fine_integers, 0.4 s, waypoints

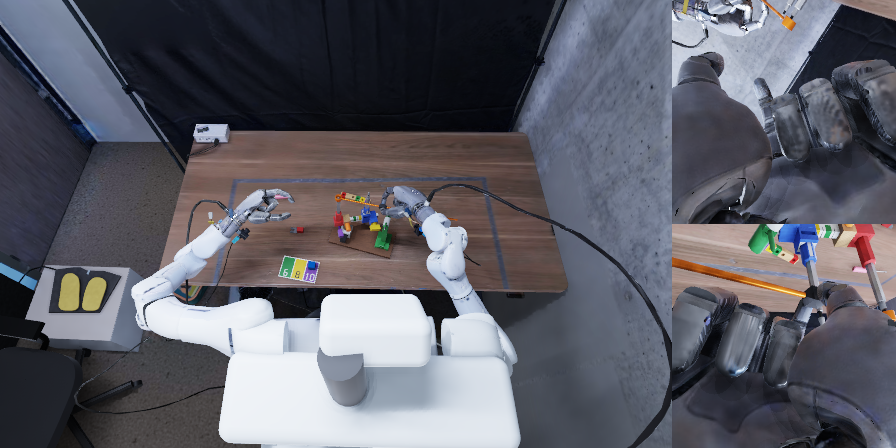R 482 -85 262, 14 51 -85, -96 27 0, 11, tips -47 -155 235, -45 -173 236, -25 -147 137, -3 -149 133, 15 -155 126. L 445 204 321, -18 -96 -22, 97 -21 13, 35, tips -73 145 228, -73 188 228, -35 153 129, -16 156 127, 5 164 120. Camera -160 41 1321, 48 2 -88, -1 -100 -2
48152,-8549,26244,-16087,21182,4578,1127,-4688,-15510,23516,-4483,-17349,23565,-2460,-14659,13663,-317,-14859,13336,1501,-15462,12594,44544,20388,32111,15792,11487,-11294,3458,-7333,14450,22751,-7294,18814,22794,-3453,15287,12858,-1574,15577,12666,518,16395,11965

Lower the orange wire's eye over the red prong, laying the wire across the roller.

48087,-8601,25194,-16074,21220,4608,0,-4689,-15507,23518,-4481,-17346,23564,-2460,-14660,13662,-317,-14859,13336,1501,-15463,12594,44533,20389,32089,15788,11506,-11308,3709,-7331,14471,22747,-7276,18774,22787,-3453,15288,12858,-1567,15563,12687,518,16395,11965
